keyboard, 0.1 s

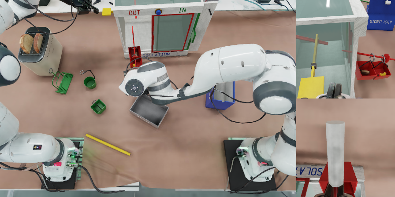R -78 867 474, -6 77 64, -100 0 -9, 6. L -271 685 707, 77 64 -3, -4 0 -100, 0. Camera 1037, -1 94 33, 100 1 0

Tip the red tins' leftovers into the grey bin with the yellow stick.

R> r2 s7 x6 L> d1 r1 s13 j1
